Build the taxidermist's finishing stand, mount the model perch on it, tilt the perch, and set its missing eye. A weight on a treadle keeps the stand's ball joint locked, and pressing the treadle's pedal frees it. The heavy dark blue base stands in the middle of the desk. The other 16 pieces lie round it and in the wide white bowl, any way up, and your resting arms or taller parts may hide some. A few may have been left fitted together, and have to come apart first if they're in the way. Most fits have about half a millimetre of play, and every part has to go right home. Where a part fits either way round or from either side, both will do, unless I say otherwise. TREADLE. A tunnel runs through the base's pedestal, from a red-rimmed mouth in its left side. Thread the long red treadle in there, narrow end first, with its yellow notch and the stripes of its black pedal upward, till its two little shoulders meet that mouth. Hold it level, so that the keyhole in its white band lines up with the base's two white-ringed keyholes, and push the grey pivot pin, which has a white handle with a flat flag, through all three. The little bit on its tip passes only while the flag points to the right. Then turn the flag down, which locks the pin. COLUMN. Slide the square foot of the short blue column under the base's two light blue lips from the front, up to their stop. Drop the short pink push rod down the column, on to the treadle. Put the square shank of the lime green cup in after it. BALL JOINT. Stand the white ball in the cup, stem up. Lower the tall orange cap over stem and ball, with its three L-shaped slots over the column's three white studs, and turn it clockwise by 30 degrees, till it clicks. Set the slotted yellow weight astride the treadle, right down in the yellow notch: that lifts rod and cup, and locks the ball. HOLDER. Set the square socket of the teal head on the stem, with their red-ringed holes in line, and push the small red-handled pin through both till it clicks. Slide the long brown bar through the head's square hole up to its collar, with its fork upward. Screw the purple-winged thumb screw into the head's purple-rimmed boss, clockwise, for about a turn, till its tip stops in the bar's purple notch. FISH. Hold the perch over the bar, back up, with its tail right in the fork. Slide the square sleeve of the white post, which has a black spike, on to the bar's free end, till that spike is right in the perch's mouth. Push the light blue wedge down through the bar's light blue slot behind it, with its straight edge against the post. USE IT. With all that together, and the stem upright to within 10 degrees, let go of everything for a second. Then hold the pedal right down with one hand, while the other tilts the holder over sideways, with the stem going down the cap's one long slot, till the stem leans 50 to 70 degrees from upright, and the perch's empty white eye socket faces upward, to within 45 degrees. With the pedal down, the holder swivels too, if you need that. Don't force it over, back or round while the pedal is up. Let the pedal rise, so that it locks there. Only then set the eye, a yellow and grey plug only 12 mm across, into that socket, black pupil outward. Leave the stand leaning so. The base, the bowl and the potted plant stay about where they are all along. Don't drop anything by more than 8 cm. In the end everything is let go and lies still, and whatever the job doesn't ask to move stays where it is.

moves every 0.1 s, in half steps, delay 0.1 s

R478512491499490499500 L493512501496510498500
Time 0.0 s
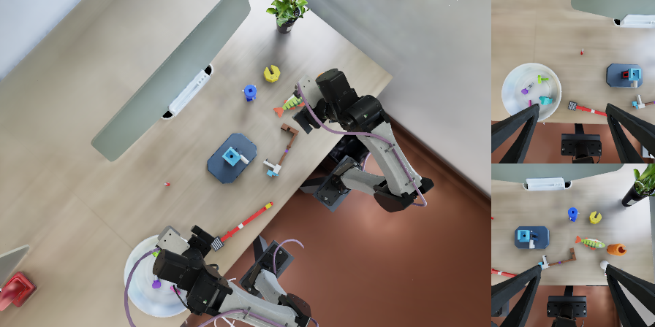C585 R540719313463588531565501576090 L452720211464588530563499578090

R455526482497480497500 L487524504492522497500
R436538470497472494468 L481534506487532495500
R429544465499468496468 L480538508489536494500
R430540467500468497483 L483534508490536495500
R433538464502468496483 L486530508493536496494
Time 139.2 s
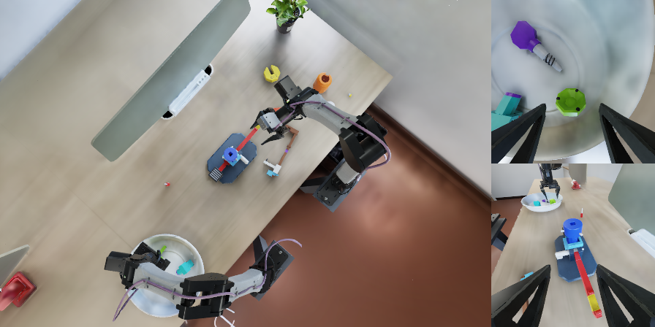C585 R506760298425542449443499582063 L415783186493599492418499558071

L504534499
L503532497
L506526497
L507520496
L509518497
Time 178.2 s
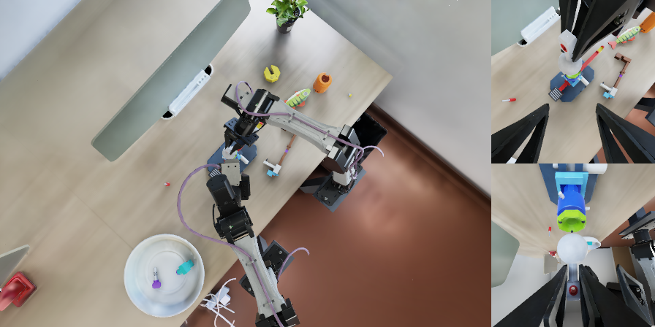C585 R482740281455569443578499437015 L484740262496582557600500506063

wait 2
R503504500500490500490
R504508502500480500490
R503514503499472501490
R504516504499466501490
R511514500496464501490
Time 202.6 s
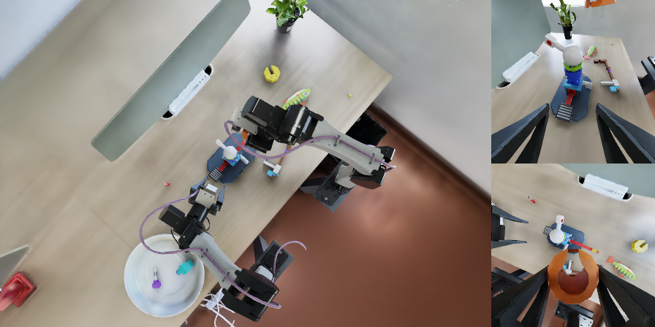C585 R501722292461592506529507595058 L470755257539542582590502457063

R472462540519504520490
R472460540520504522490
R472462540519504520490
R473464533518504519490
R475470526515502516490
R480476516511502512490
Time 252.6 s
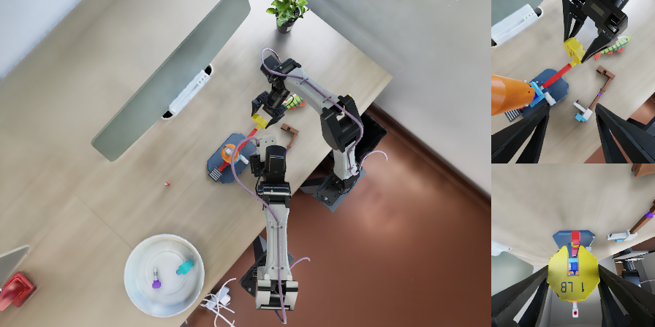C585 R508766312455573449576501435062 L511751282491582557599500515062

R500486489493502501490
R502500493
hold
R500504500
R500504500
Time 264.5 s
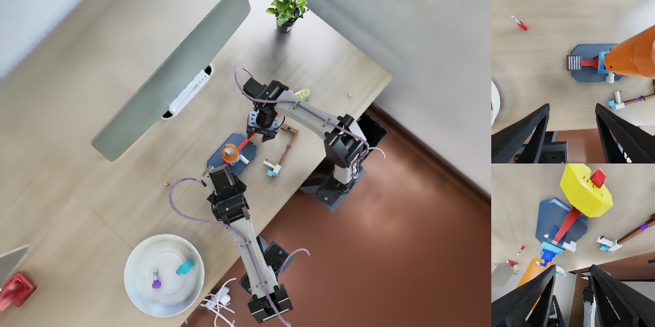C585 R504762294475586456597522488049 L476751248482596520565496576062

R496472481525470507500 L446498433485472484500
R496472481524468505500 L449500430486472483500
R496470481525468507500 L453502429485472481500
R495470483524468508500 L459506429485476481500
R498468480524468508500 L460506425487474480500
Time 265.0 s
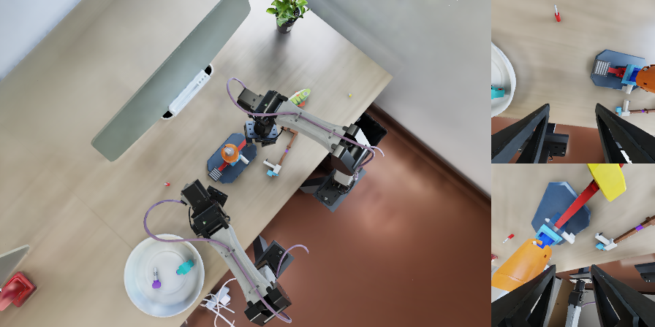C585 R504757288480591463596525509049 L463750235486598512546496589062

R498466480525468509500 L464504421488474478500
R496468484524470508500 L470502427489476477500
R498466483525468509500 L473500424489476477500
R498466483528466509500 L477502423491474476500
R499470484525470509500 L484502427491476476500
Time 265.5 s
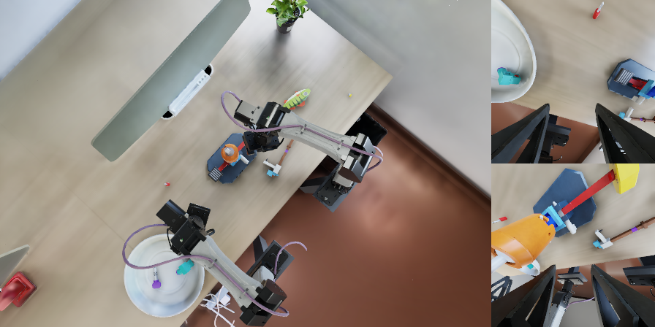C585 R504751282482594470592527528049 L455750222492599507529495596062

R499466482525468509500 L487502425494474473500
R501462483527466511500 L490502422495472472500
R498468489525470509500 L495502433495478474500
R499466484527468511500 L495504431497474473500
R502462482529464511500 L495506431500472470500
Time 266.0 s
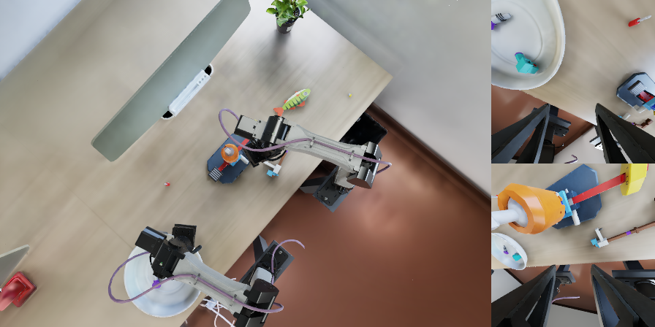C585 R506744275483596479582526551049 L450751206502600505506495600062

R499470487524472511500 L499506443501476475500
R500466486525468512500 L496510440499472473500
R500464486528466512500 L496514440502470470500
R502460479532460514500 L487524433503462468500
R501456475535458517500 L483532426504456466500
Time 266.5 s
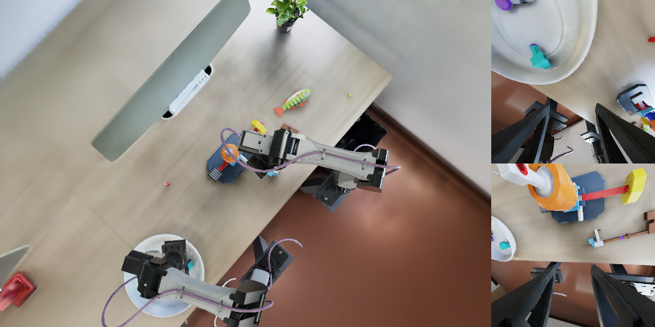C585 R508739269482597487570522568048 L445753194511599508486494599062

R498462477535458517500 L481542436504458466500
R495470480533460518500 L481546444505458468500
R490482490526470514500 L490534463505470473500
R488492490526472514500 L494538464505470473500
R483502488526474514500 L494536467505470476500
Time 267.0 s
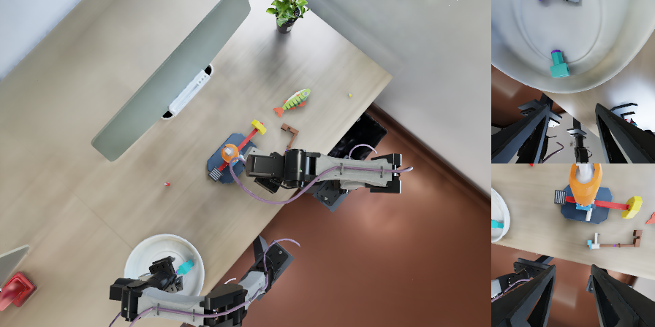C585 R512732261476597497549515586048 L439762182522597514461496592062

R478504485525474512500 L491540464505470476500
R473500495518482513500 L501542472505474479500
R470500506514492512500 L506540483505480482500
R473500512510496510500 L509534492505484485500
R476500509508498509500 L516534496503488483500
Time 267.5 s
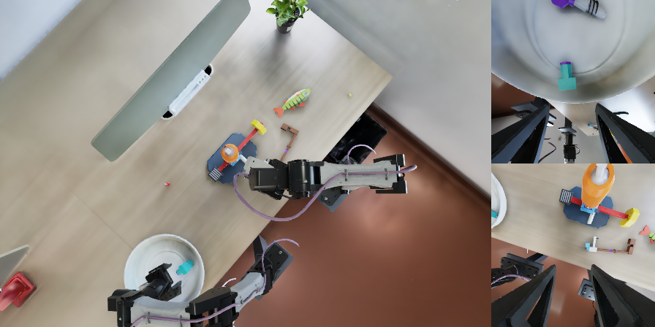C585 R512732258473596502537508592048 L436769176526595519448497585062

R477500508505498509500 L520536495505488482500
R477500508505498509500 L521534496503490483500
R480502505504498507500 L523530495503490483500
R486500505 L521530496503490483500
R491502503 L521530496505490482500
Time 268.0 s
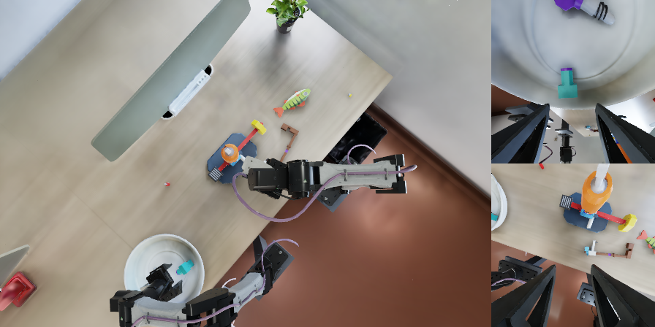C585 R510732259470595504536507593048 L436773175526594520444497583062

R496502501 L521526496505492482500
L523520498503494483500
L524514499503494483500
L525512501503496483500
L525510501503496483500
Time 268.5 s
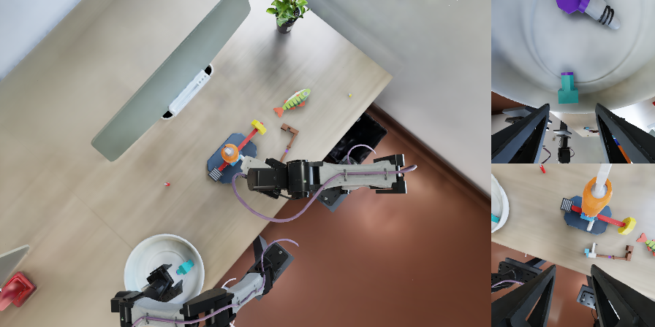C585 R509732259468595505536507593048 L436775174526594521442497582062

L525510501503496483500
L524508502502496485500
L521504502502496487500
L515498502502498490500
L510498502
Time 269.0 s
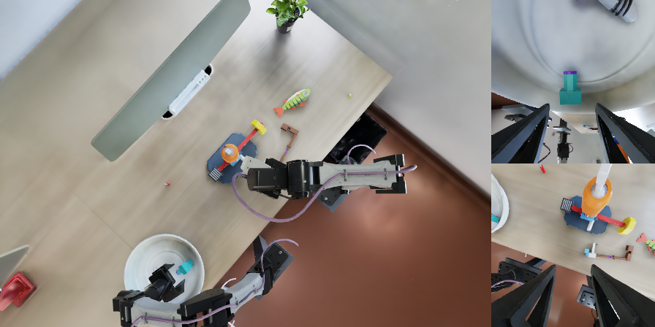C585 R509732259468595505536507593048 L438777174531592523441500581062

L506498500
hold
hold
L496498498
L496498498
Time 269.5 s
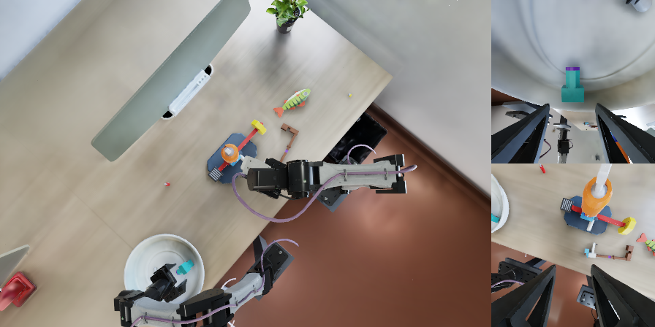C585 R509732259469595505536507593048 L439777174533591523440501580062

L496498498
L496498498
L494498500
L494498500
L494498500
L497500500
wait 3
L504518504
L508530509
L512540513
L511536512
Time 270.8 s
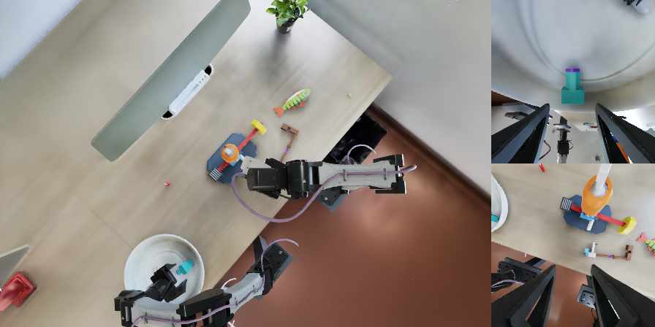C585 R509733259469595505536507593048 L440778174533591523440501580062

L504532510
L501528510
L502528511
L504528513
L504526513
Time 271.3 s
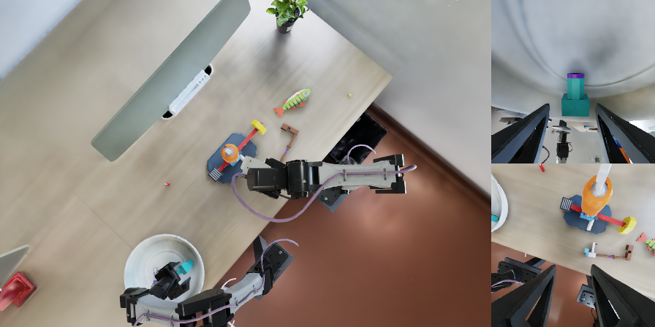C585 R509733259469595505536507593048 L441783175533591524440501580062

L505526514
L507526513
L504520510
L501514510
L500510508
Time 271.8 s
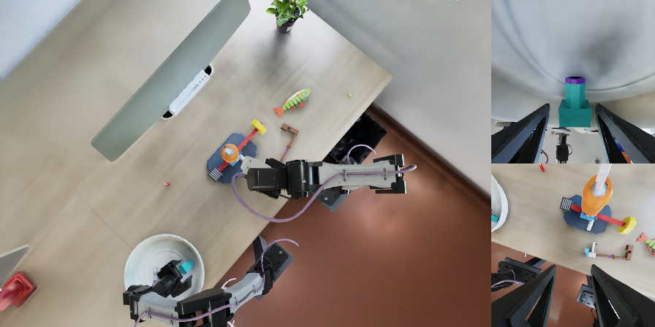C585 R509733259469595505536507593048 L442786176533591524440501580062

L503510509
L503510509
L503510509
L503508509
L501504504
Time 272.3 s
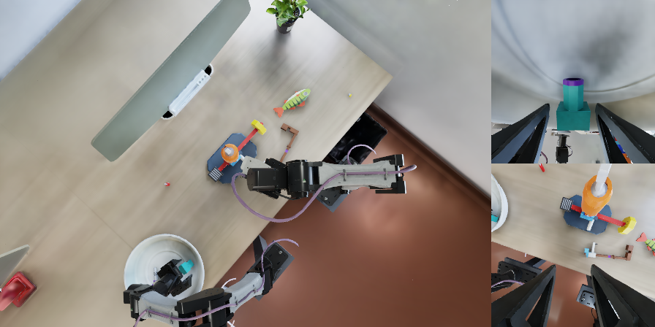C585 R509733259469595505536507593048 L442787176532592523440501580062

hold
hold
hold
L501500499501500499460
L501500499501500499460
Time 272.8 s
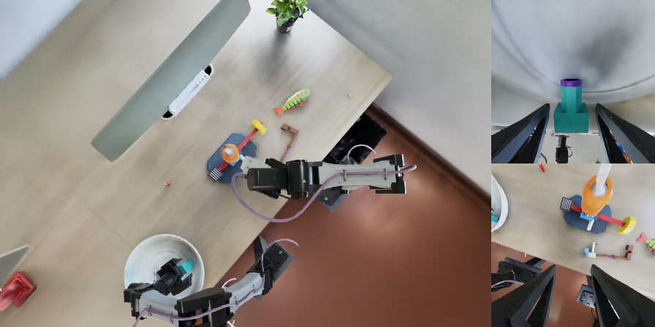C585 R509733259469595505536507593048 L442787177532592523440501580043

L501500499501500499460
L501500499501502499465
L500500500501502499465
L501500501501502499465
hold
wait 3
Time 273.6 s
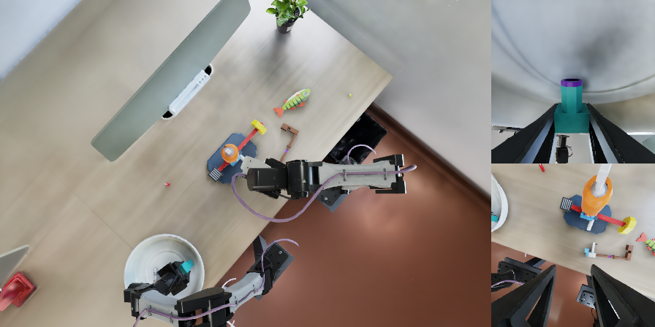C585 R509733259469595505536507593048 L442787177532592524440500580036

R499502499491502505500 L499476499
R499504499481504512500 L496452498
R496502493473506517500 L497424506500504503490
R490490493468506527500 L498404513501510507490
R483478488471504530500 L505404514503512509490
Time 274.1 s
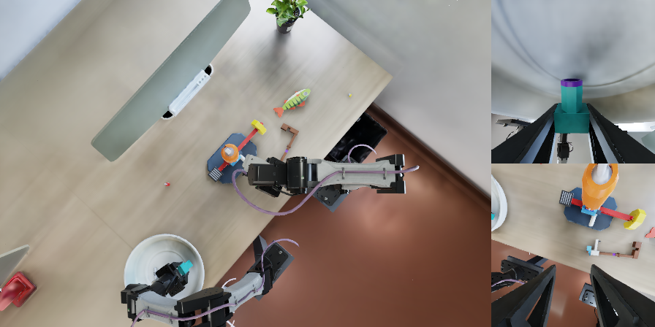C585 R511737259470595498538514591048 L441783177534591524441501581036

R481478485468504533500 L508404529508524514490
R478480485463506537500 L509410541511534520490
R481484485459506538500 L512424551513542523490
R479478484458506540500 L512432554516546526490
R472472482458504542500 L512440551517548527490
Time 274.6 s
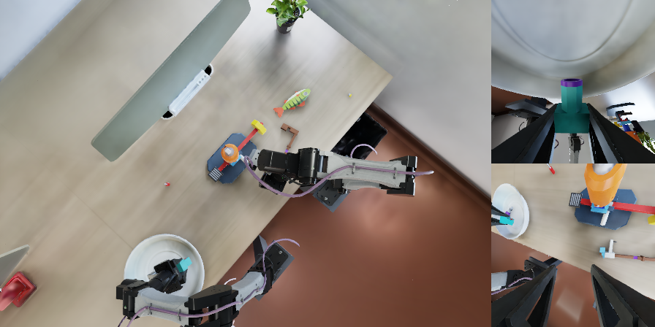C585 R511739259457588481540537584048 L443771184533591524457492590036

R471470481457504545500 L514448550519548526490
R474470484457504545500 L517454550519548526490
R475466485457502545500 L521460552518548525490
R474462486457502545500 L522462550519550526490
R475460485457500545500 L521462549520550528490
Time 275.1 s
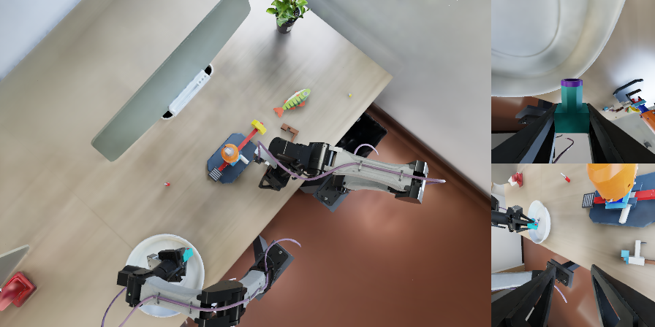C585 R510741257440571462537566565048 L445765195530592525491477597036

R479460487457498545500 L520464547520550528490
R482456489457498545500 L518466549520548530490
R485454492457498548500 L517466550520548530490
R489452494459496547500 L517466550522550532490
R490448493472494540500 L515466549523550533490
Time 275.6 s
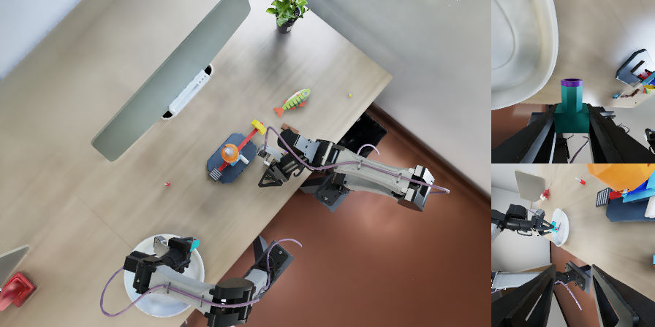C585 R510744257428547449528587541048 L450762204529592526523467592036

R488444493485492533500 L517468547524550532490
R488446493496492528500 L520468547524548532490
R493456496501494521500 L520468547524548532490
R497466497502496517500 L520468547526550533490
R497470497502496514500 L521468546527550532490
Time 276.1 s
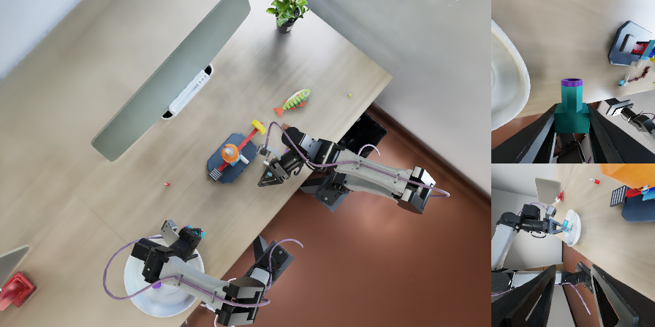C585 R508740256425537445520592535048 L455759211527592527551462577036

R497476500504498513500 L521468546527550532490
R497486500501498507500 L524468546527550532490
R499492501 L527468546529550534490
L527468546530550532490
L527466543530548532490
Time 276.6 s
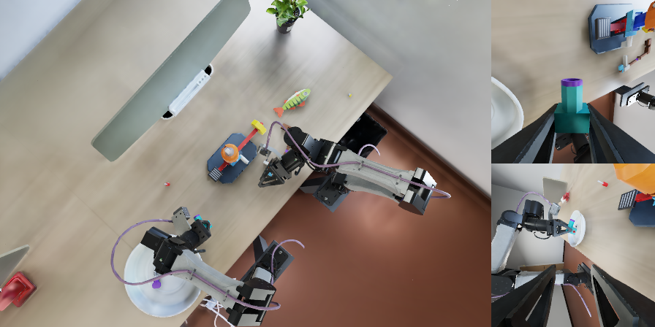C585 R508737256424533444514592536048 L462756219526592530576461552036

L527466543530548532490
L530468541532550531490
L533468541532550531490
L533468541532550531490
L533468541532550531490
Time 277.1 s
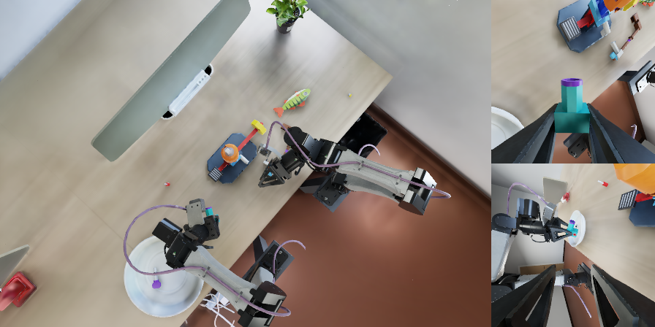C585 R508737256424533444514592536048 L469753226526590534591465521036

L534468539533550529490
L533470538533548529490
L536470538534548528490
L536470538534548528490
L536470538536550530490
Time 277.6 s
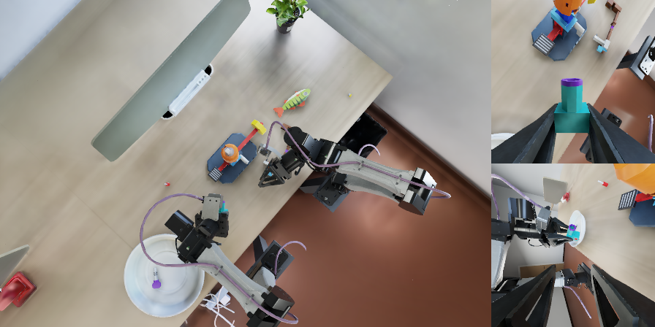C585 R508737256424533444514592536048 L477751231528589537596475488036

L536470538537550528490
L536470538537550528490
L536470538539548527490
L534472539539548527490
L534472542539548527490
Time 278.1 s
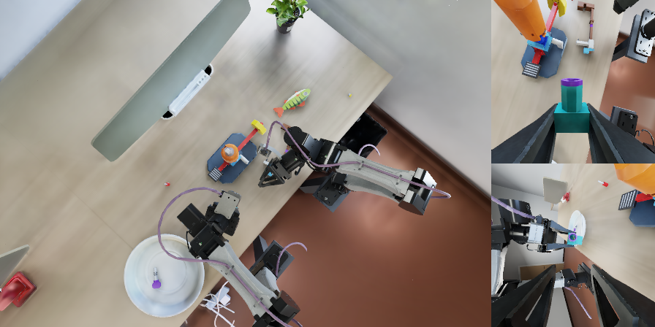C585 R508736256424533444514592536048 L485749237531586540589489456036

L528474545537546525490
L524476543537542522490
L517478539535534520490
L509480530529524517490
L509478527526520514490
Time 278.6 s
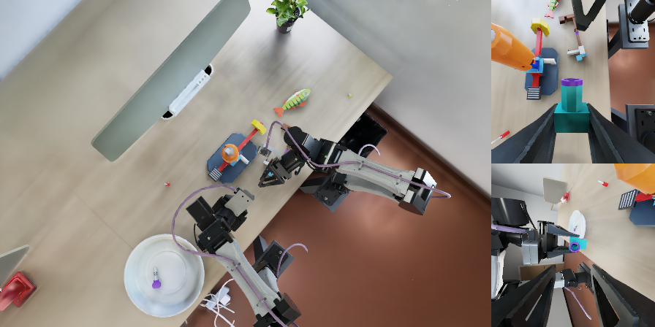C585 R508737256424533444514592536048 L491748242534584542575503434036

L510478529526518514490
L513478529525520512490
L513480529525520512490
L513480529525520512490
L510480526524514511490
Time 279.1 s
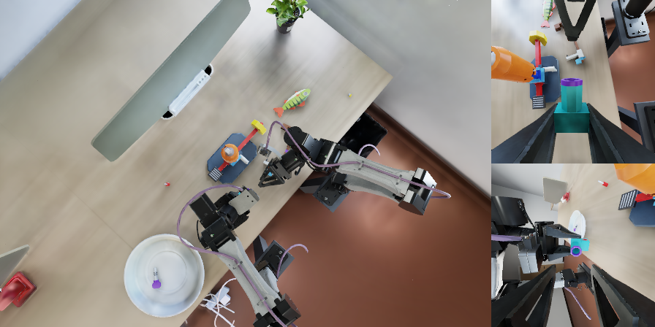C585 R508737256424533444514592536048 L493747245535583544567511426036

L506480521521510508490
L502482517520506506490
L501480516517504506490
L502480514515502505490
L502480514515502505490
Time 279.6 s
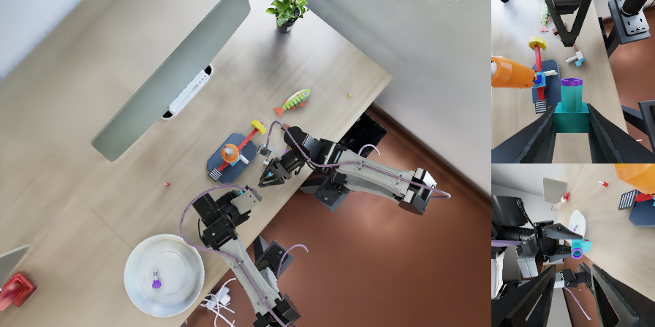C585 R508737256424533444514592536048 L494747246536582544563514424036

L502482511514502503490
L503484509511500503490
L500492506507500502490
hold
hold
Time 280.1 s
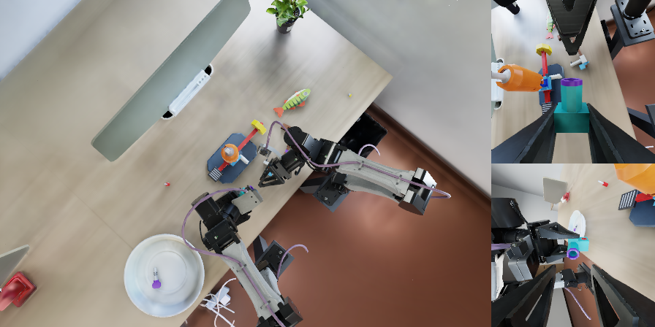C585 R508737256424533444514592536048 L494745247534580550562521424036

hold
hold
R486506491503502500500
R474510481
R464514476504504502500
R461514473
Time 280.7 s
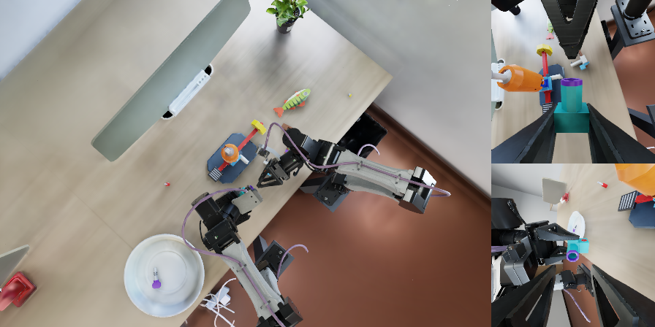C585 R506737255424534445514592537048 L494745248534580550562521424036

R468514483503506500500
R473516489
R479516489
R481514488
R488512490
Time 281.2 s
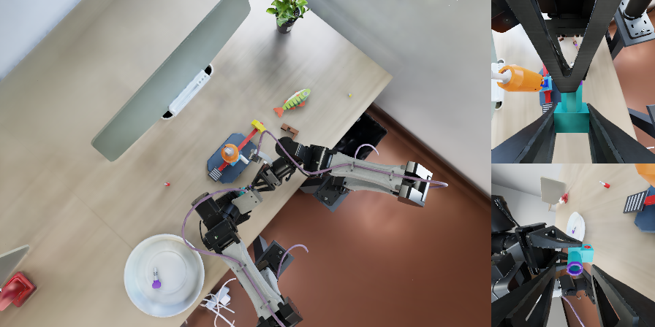C585 R501739251423535446514591539048 L494745248534580550562521424036

R488512490
R488512490
R486516485
R486516485
R492512488
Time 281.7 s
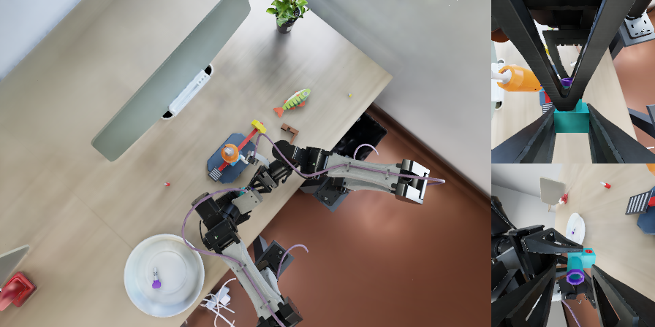C585 R498740250423536447515591539048 L494745248534580550562521424036

R496510493
R499508496
R500510494
R502510493
R502510493
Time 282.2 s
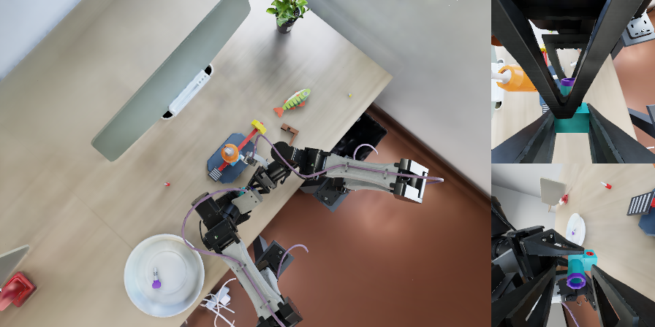C585 R497740250423535447514591539048 L494745248534580550562521424036

R502512493
R502510496
R500504497
hold
hold
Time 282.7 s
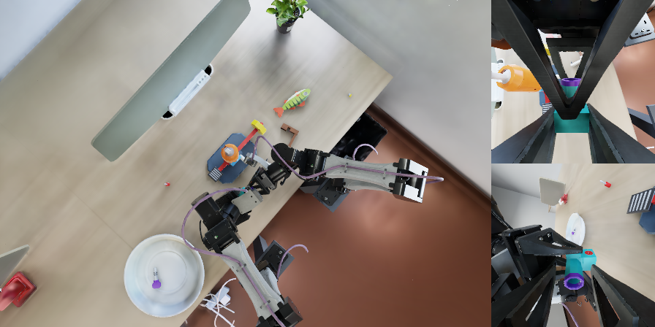C585 R497741249423535447515591539048 L494745248534580550562521424036

R500502500500500500460
R501502501500500500460
R500502500500500500471
R501498499499498501479
R501498499499498501479
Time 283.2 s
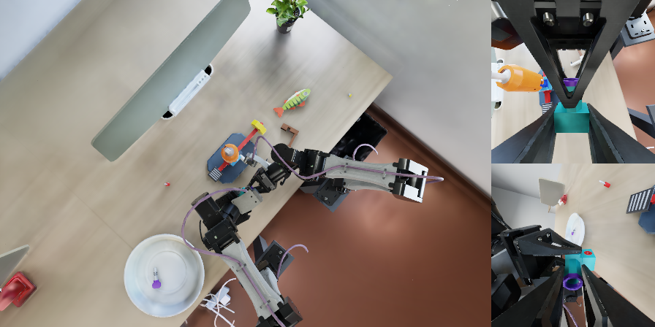C585 R497741249423535448515591539022 L494745248535580550562520424036

R501498499499498501479
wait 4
L500498500500500500515
L500498500500500500515
L500498500500500500514
hold
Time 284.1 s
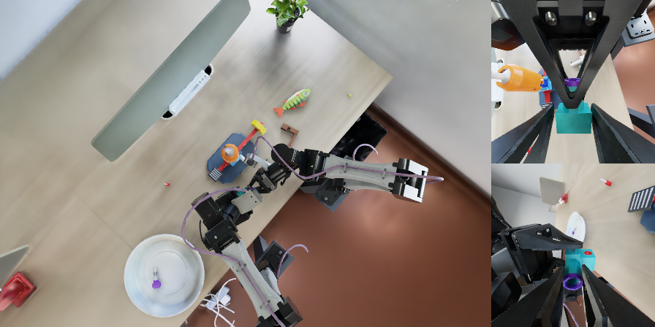C585 R498741248423535446515591538022 L494745248534580550562520424049

hold
hold
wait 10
R500494506506512500490 L493488496
R503488509507522499490 L486478488
R508480512510528499490 L484470482
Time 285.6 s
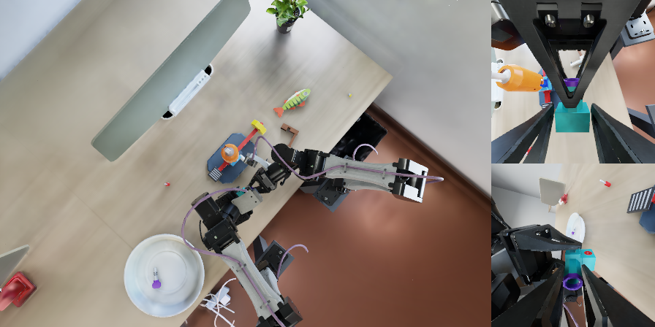C585 R497741249422535449515591539022 L494744247534580550562520424050

R514480509507532499490 L482468478
R516488515504532496490 L487468474
R518498519502534493490 L490464471
R519498523502534493490 L476456484500494489500
R520496525502536493490 L466448499503484483500
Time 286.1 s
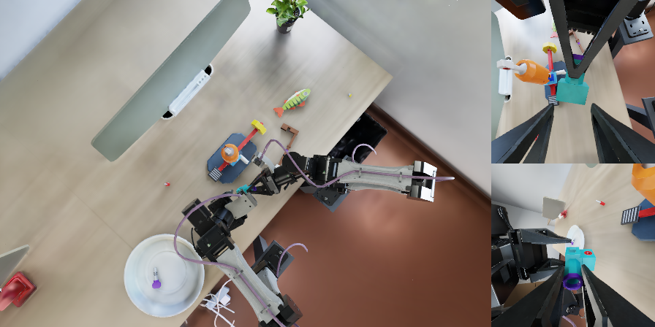C585 R499735250413535464518589542022 L489737244532580551563522426050

R529488531502542496490 L458460528507474475509
R534484539501550499490 L459476550508468471509
R542480548500554503490 L461490567508464465506
R548478557498558504490 L456494579511462462500
R549480564496562507490 L449490586514460462500
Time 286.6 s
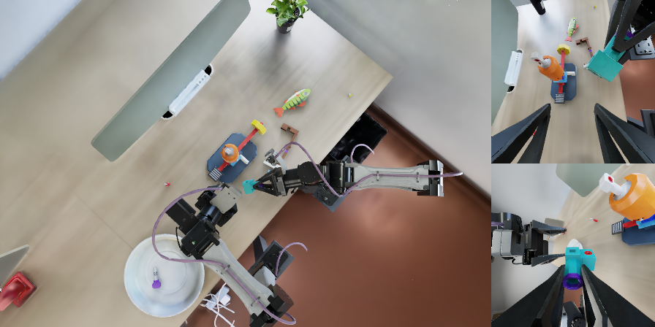C585 R505728255405530490524589539022 L479733252534574558579511440059

R549482567494562508490 L447486590517460462500
R544482571493562510490 L462484565514472474500
R541480574491562511490 L479482542512482483500
R532476572490560512490 L491482522510492493500
R526472569487558515490 L497484514509496497500
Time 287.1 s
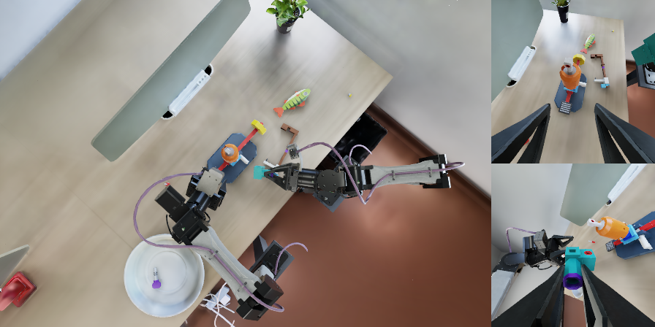C585 R512721265404520521526593528022 L473733261534567566589499455059

R508464564487558518490 L498486510507498499500
R494450558485558525490 L497488508507500499500
R463446548486552529490 L498490507506500500500
R443440542486546532490 L498492504
R441440533488538534490 L500496503
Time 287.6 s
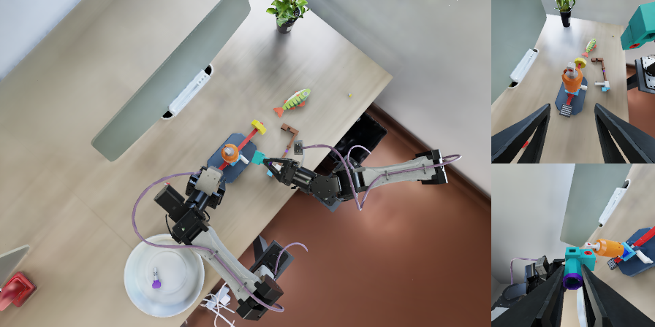C585 R509719273413517545527595517022 L472732262534565568590499456059

R437448526488534534490
R435456525489532535490
R451456521490526531490
R451470518489524529490
R456476517491522528490
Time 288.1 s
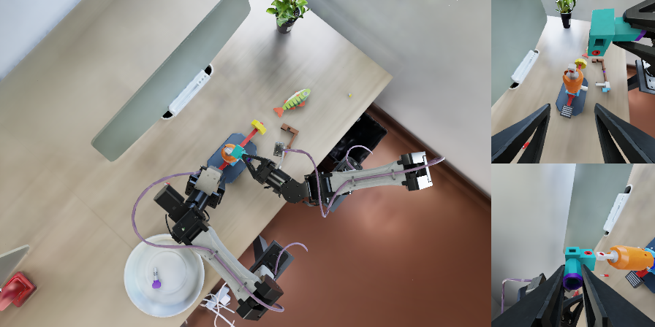C585 R494720276420512559522597510022 L472732263534564569590500456059

R464480514492518524490
R473490512492514521490
R478488512492514521490
R484484509495512518490
R487494509495510513490
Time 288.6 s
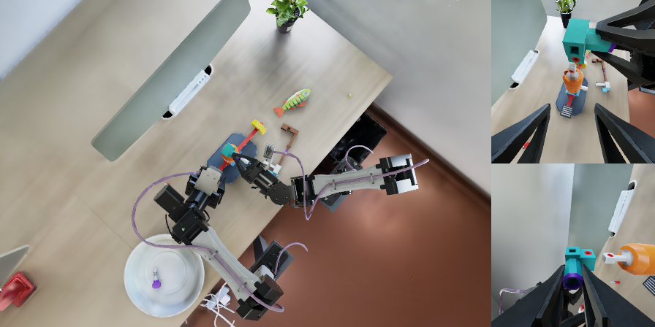C585 R487722276424507565515599506022 L472732263534564569590500456059

R495496510495508513490
R497500508495508513490
R498502507497506508490
R501510507497504506490
R504516507
